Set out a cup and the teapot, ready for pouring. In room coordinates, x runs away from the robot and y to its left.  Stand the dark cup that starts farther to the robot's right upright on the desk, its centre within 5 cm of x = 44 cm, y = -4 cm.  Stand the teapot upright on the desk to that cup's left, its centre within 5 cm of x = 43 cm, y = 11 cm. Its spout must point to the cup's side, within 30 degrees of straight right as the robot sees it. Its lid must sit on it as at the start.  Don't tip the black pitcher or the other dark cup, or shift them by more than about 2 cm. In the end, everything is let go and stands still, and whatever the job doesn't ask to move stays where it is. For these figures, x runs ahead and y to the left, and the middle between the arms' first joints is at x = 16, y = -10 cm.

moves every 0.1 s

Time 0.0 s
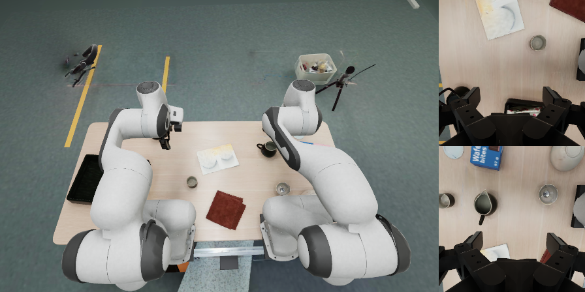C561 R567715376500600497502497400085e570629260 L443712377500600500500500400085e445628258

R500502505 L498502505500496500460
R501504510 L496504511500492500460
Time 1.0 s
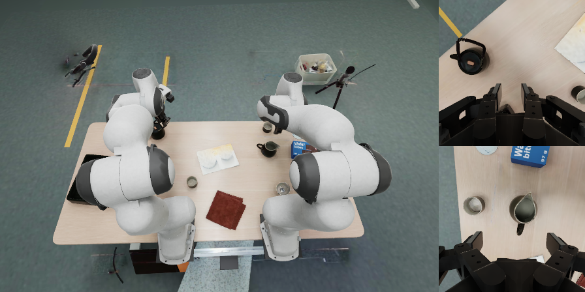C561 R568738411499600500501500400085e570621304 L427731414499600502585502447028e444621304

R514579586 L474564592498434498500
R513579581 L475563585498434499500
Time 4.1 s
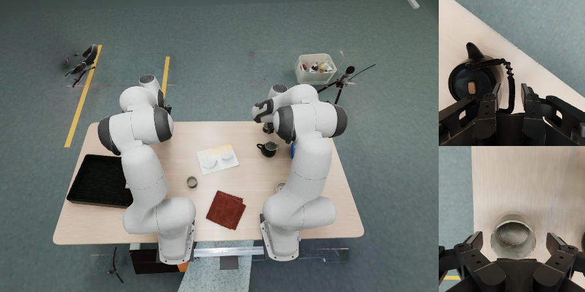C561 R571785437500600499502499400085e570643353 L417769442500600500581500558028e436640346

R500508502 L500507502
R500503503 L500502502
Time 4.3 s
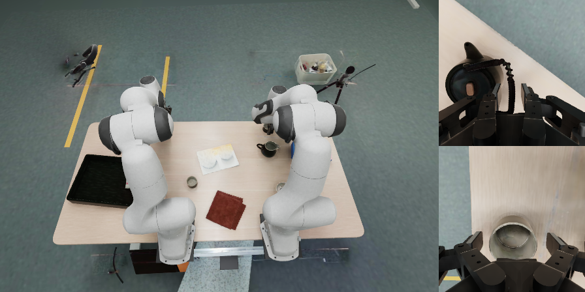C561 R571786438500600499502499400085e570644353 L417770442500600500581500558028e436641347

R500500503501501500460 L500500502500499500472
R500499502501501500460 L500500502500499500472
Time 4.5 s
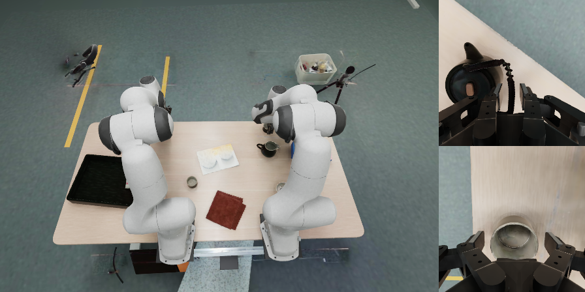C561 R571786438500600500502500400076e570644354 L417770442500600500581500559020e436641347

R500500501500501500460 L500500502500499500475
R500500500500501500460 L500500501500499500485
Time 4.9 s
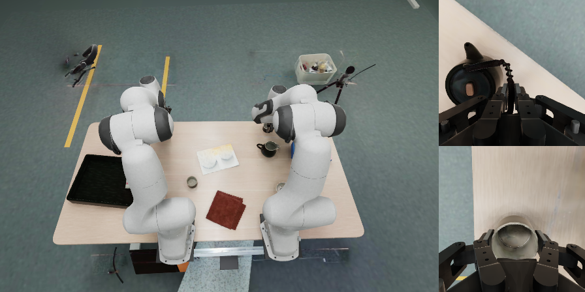C561 R571786438500600500502500400053e570644354 L417770442500600500581500559009e436641347

R500501500500501500460 L500500501500500500491
R500501500500500500460
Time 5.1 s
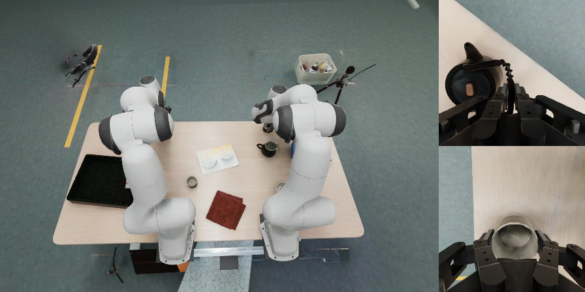C561 R571786438500600500502500400053e570644354 L417770442500600501581500559009e436641347

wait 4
R500499500 L499499500
R500497500 L499498499
R500490500 L498494498
R500483500 L497491498
R500473499 L495487496
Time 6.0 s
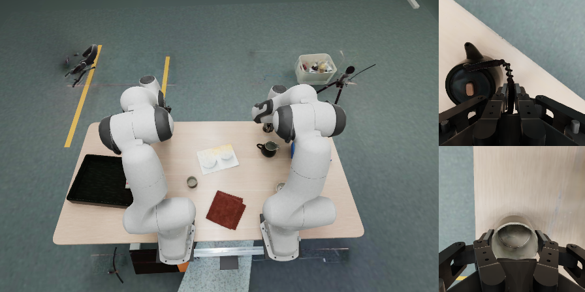C561 R571785439500600500502500400053e570644353 L417770443500600501580500559009e436641347

R499464498 L494483495
R499458495 L494478494
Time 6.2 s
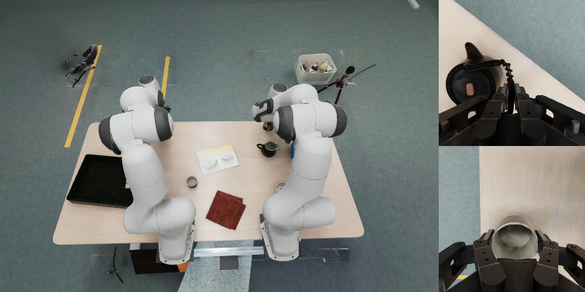C561 R571782440500600501502501400053e570642352 L416770443499600501580500560009e436641347

R499456493 L495473493
R499459492 L497464491
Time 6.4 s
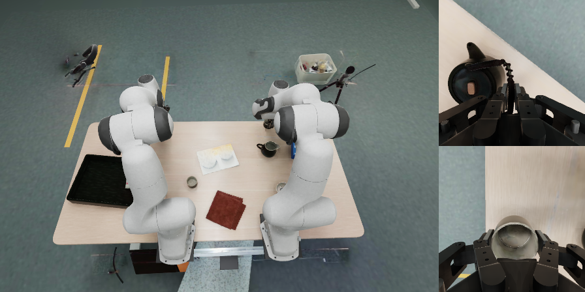C561 R571777441500600502502502400053e570640350 L415768443499600501580500560009e436640346

R499464490 L498457491
R499473489 L499450490
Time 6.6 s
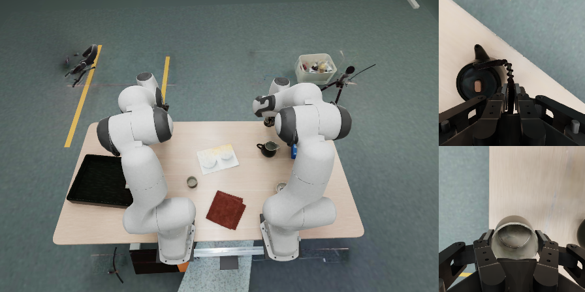C561 R571773441500600502502502400053e570639347 L415764443499600502580500560009e436639344

R499480488 L500448490
R499486488 L500452490
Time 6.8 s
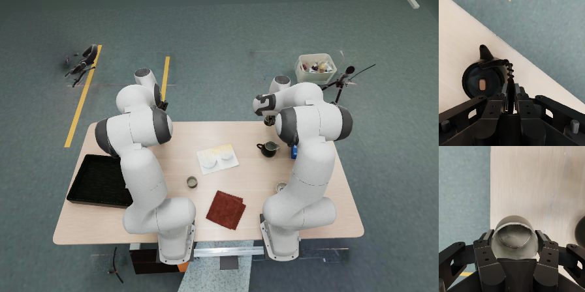C561 R571771441500600502502502400053e570638347 L415758444499600502580499560008e437637342

R499489488 L500457489
R499490488 L500468489
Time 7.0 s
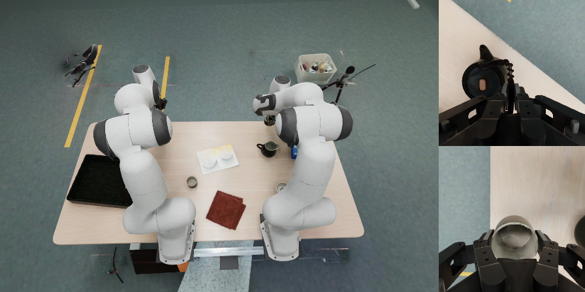C561 R572771441500600502502502400053e570638346 L415753443500600502580499560008e437635340

R499490488 L500477489
R499490488 L500484490
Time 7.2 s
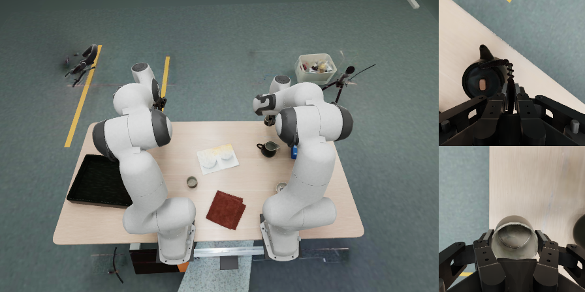C561 R572771440500600501502501400053e570637346 L415751443500600502580499560008e437634339

R499490490 L500487490
R499492492 L500488490
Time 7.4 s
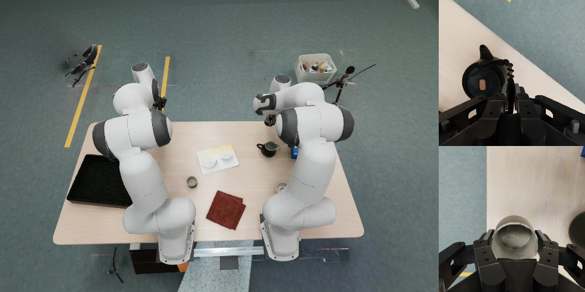C561 R571769439500600500502500400053e570636345 L415751443500600502580499560008e437634339

R499495495 L500488491
R499499497 L499488491
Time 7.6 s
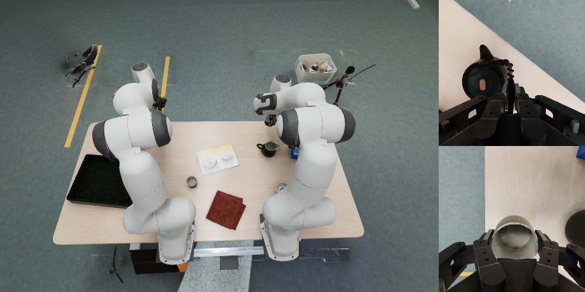C561 R571768438500600500502500400053e570636344 L415751443500600501580499560008e437634338

L499488492
R499503501 L499491493
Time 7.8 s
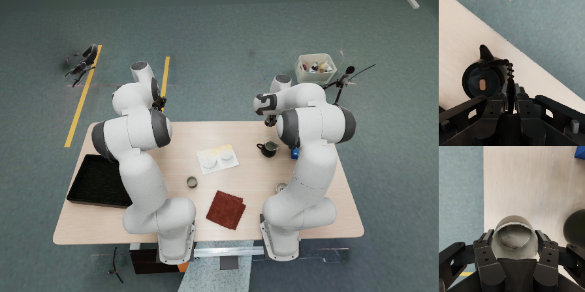C561 R571768437500600500502500400053e570635343 L415749442500600501580500560008e437633337

R499502502 L499495495
R499502503 L500500496
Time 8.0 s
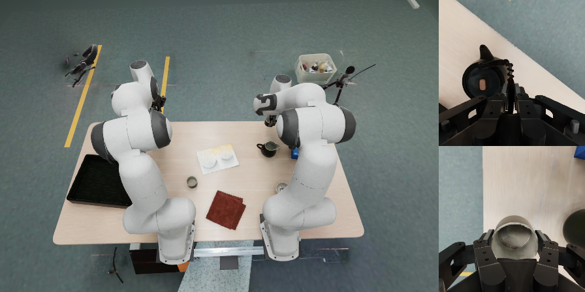C561 R571768437500600500502500400053e570635343 L415747442500600501580499560008e437633336

R499502503 L500503496
R499502503 L500503498
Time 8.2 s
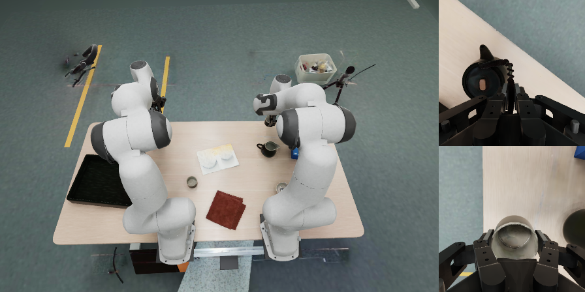C561 R571768437500600500502500400053e570635343 L415748441500600500581500559008e437633336

R499502503 L499502500
R499502503
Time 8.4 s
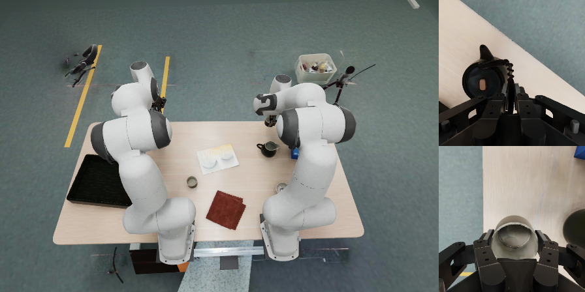C561 R571768437500600500502500400053e570635343 L415748440500600500581500559008e437633336

R499502503 L499500502
R499502503 L499500502
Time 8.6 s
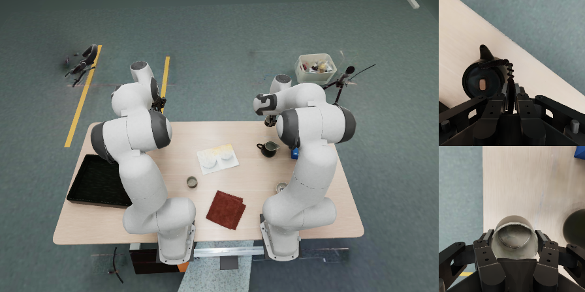C561 R571768437500600500502500400053e570635343 L415748440500600500581500559008e437633336

R500502503 L500500502
R500502503 L500500502
R500501503 L500500502
R500501503 L500500502
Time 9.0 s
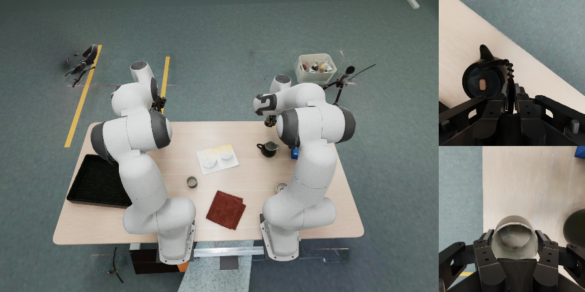C561 R571768437500600499502499400053e570636344 L415748440500600500581500559008e437633336

R500500503
R500500502
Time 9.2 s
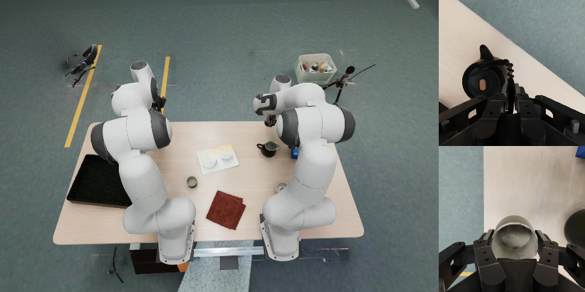C561 R571768438500600500502500400053e570636344 L415748441500600500581500559008e437633336

hold
hold
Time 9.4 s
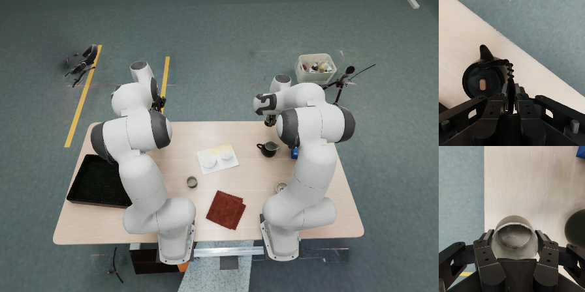C561 R571768438500600500502500400053e570636344 L415748441500600500581500559008e437633336

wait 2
R497494497 L502496497500502500492
R494489494 L504491494500504500492
R483483483 L511489480500513500492
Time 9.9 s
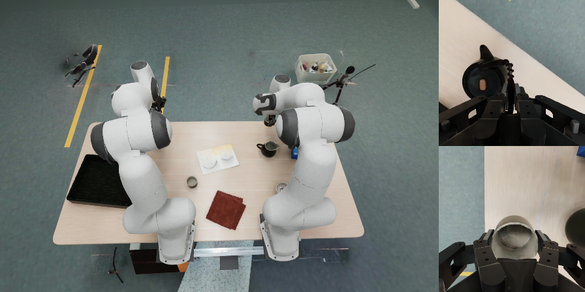C561 R570768438500600500502500400053e570636344 L415747440499600501582500557008e438632335

R474476472 L518488468500522500492
R460478455 L527491447500534500492
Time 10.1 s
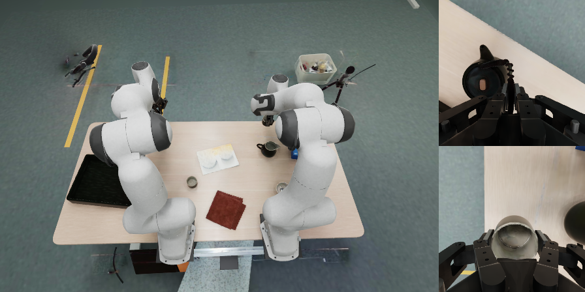C561 R566766437500600500502500400053e569634342 L418746437499600500588501547008e439630332

R451481440 L533493432500543500492
R445486430 L535495417501551499492
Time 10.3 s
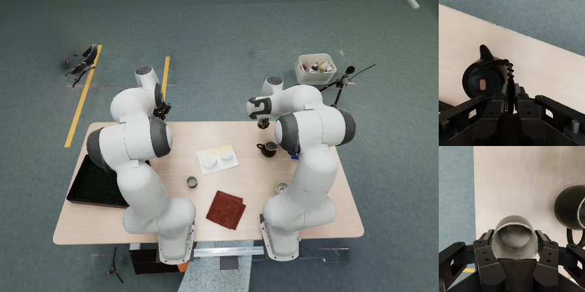C561 R558765430499600499502499400053e567631337 L423746428499600500597501526008e440627325

R443489425 L535495408502556499492
R444491424 L531493403502559496492
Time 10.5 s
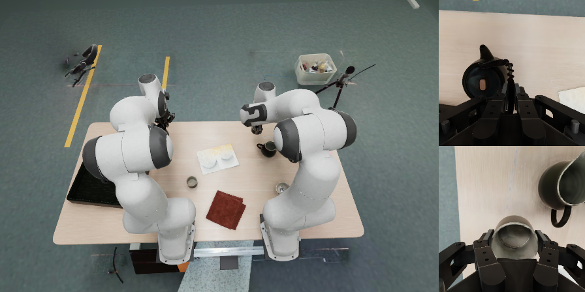C561 R548764420499600499502499400053e565628331 L429746416500600499600500496008e442623315

R445491425 L529492402501561494492
R447491426 L525490406500561491492
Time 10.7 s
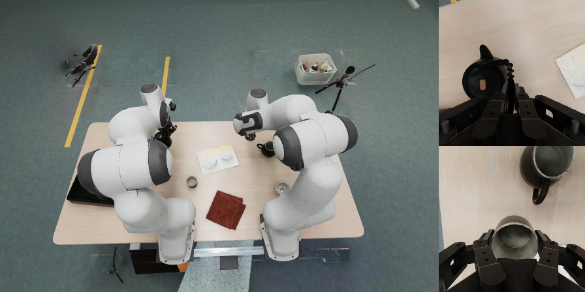C561 R539764410499600499503499400053e563626325 L433746402502600498594497465008e443621303

R448491428 L522488410498561489492
R449492429 L519487415495561488492
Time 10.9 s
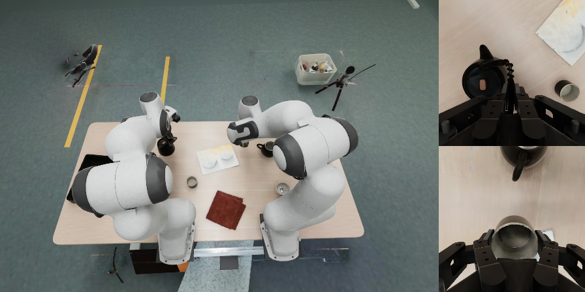C561 R529764401500600499503499400053e561624320 L436746389505600494578492438008e444621292

R449492430 L518485419492561488492
R449493431 L517488429491559489492
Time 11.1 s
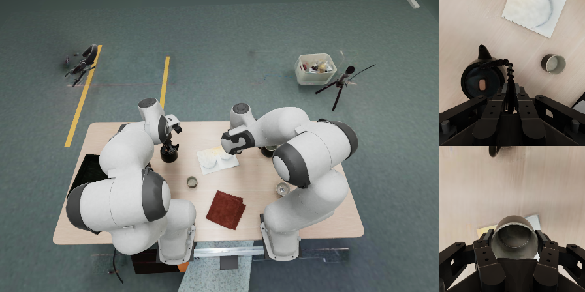C561 R520764391501600499504499400053e560623315 L439745377508599487554485417008e443621283

R449493431 L515492436490557491492
R449498433 L512504448490549494492
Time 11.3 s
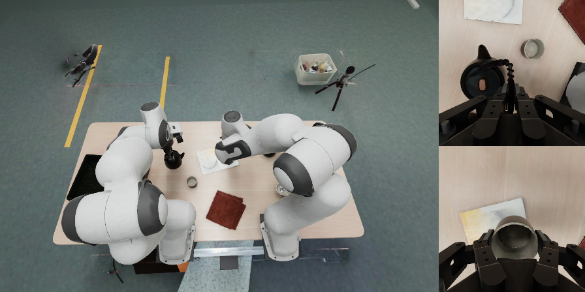C561 R511764381501600499504499400053e559622311 L441745368507598480528479406008e442622278

R451502435 L510514458491542496492
R457515442 L507524471493530497492
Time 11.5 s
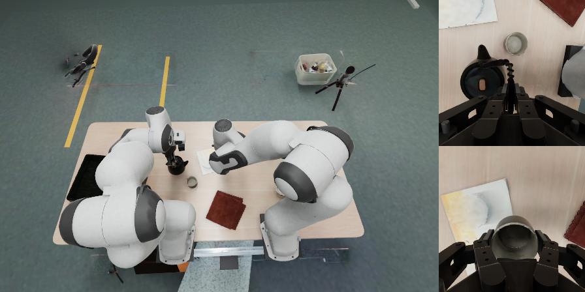C561 R502764371501600500504500400053e557622308 L443748361504597475507474404008e441622276

R462526448500503501490 L505529481494521498492
R473538460 L502527493497512498492
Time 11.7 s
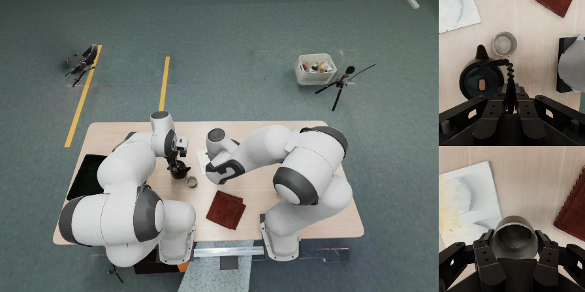C561 R496767363500600501503501400053e555623308 L444752357502596472497472404008e441622277

R481547471 L500525501498507499492
R491547483 L499519505499503499492
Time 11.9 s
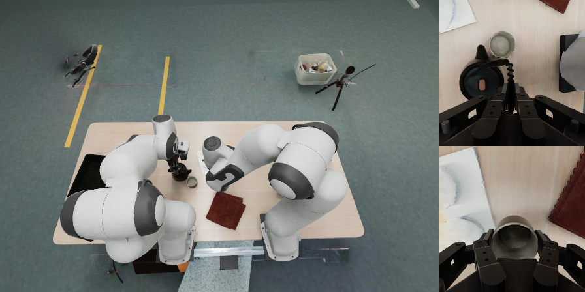C561 R492773359500600502503502400053e552624313 L444756356502596471494471404008e441622280

R497544490 L498514506
R501533497 L499509507
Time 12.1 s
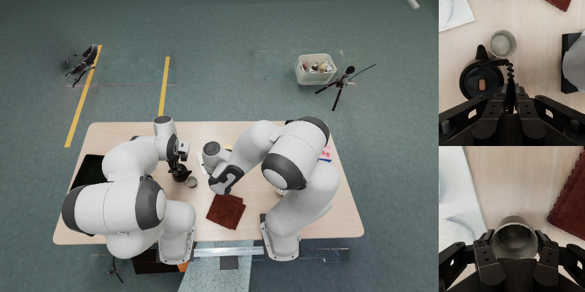C561 R492779357500600501503501400053e549626319 L444758356501596471494471404008e441621283

R502522501 L499507507
R501513503 L499504506
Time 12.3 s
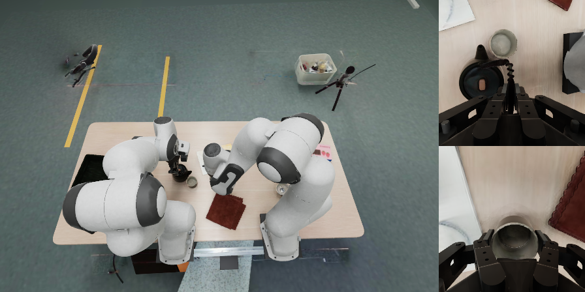C561 R492783357500600500502500400053e547628323 L444759356501596471494471404008e441621284

R501508503 L499503506
R501506503 L499502506
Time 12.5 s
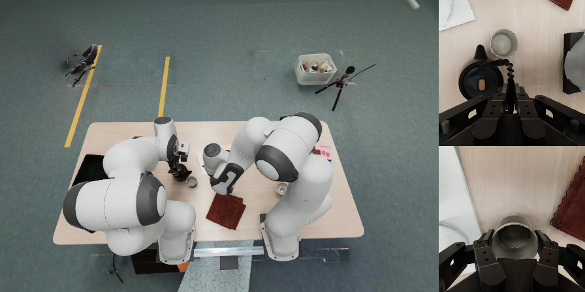C561 R492784357500600499502500400053e547629324 L444760357501596471494471404008e441621284

R502506502 L500502505
R502505502 L500502505
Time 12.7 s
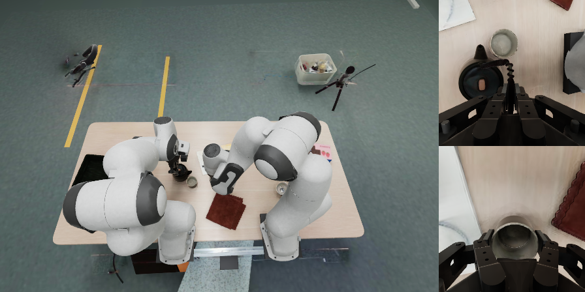C561 R492785357500600500502500400053e546629325 L444760357501596471494471404008e441621284

R502505501 L500502505
R503504501 L500502505
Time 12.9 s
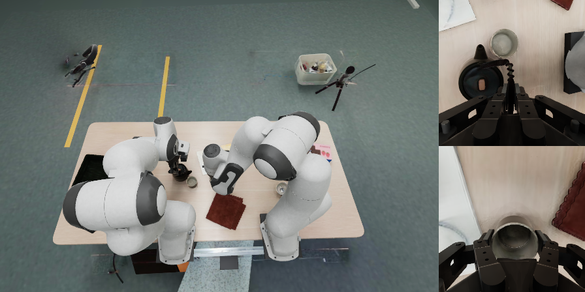C561 R492785357500600500502500400053e546630325 L444760357502596471493472404008e441621285

R503503502 L500501504
R503503502 L500501504
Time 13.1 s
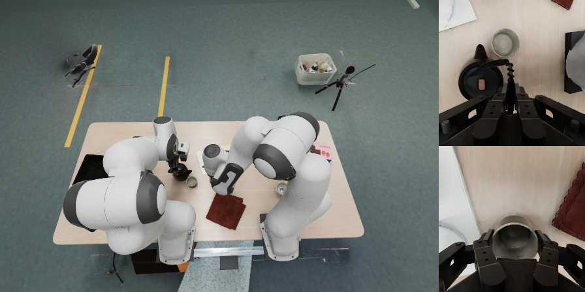C561 R491785357500600500502500400053e546630326 L444760357502596471493471404008e441621286

R503502502 L501501502
R503502502
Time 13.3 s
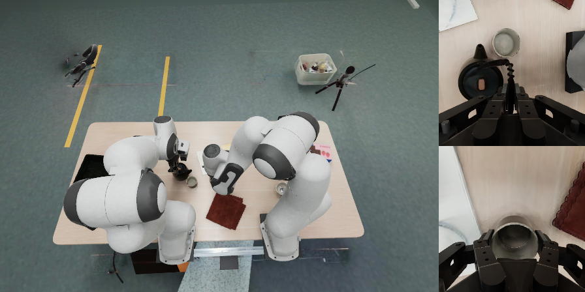C561 R491785357500600500502500400053e546630326 L444760358502596471493471404008e441621286

R503502501
R503502501
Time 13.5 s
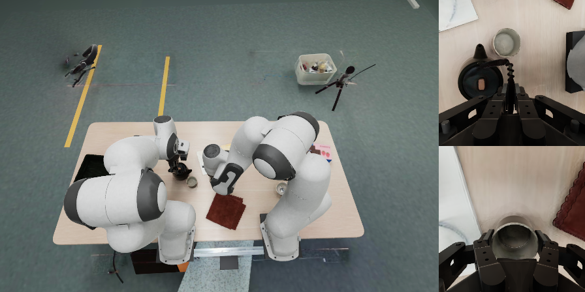C561 R491785357500600500502500400053e546630325 L444760358502596471493471404008e441621287

R503502501
R503502501
R503502501
R503502501500500500522 L501500499499500500520
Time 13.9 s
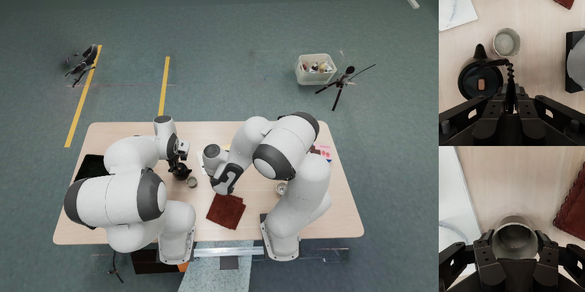C561 R491785357500600500502500400053e546630325 L444760358502596471493471405009e441621287

R503502501500500500522 L501500499499500500520
R503502500500500500522 L501500499499500500519
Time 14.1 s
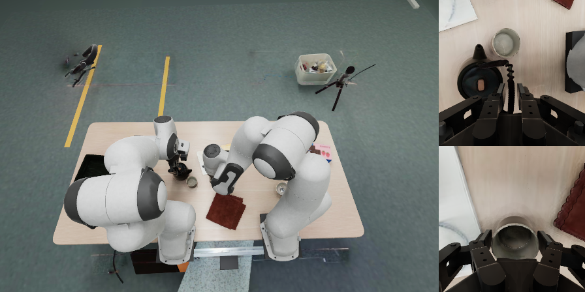C561 R492786357500600500502500400065e545630326 L444760358501596470493471405023e441621287

R502501500500500500515 L500499500500500500510
R501500499500500500506 L500498501
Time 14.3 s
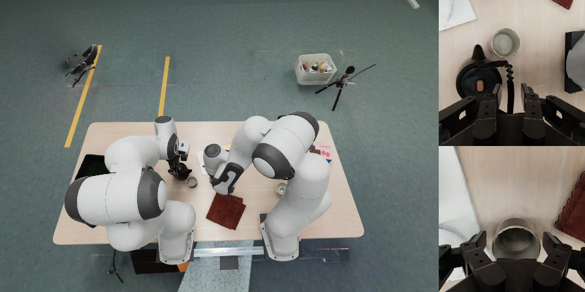C561 R492786358500600500502500400075e545630326 L444761358501595470493470405028e441621288

L500498501
L500498501
